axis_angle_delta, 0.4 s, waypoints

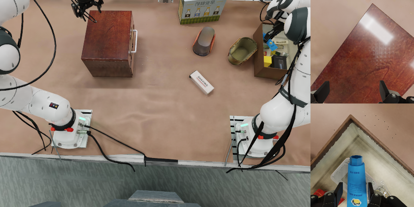R 596 -685 66, 0 1 -100, 55 -83 -1, 49. L 488 382 331, 0 0 -100, 63 -77 0, 88. Camera -248 27 1080, 34 2 -94, 4 -100 0

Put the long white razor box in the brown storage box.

right position: -1.9 2.6 9.5; rotation: -0.09 -0.29 0.95 0.8; gripper: 5.0
left position: 0.0 0.0 0.0; gripper: 8.8
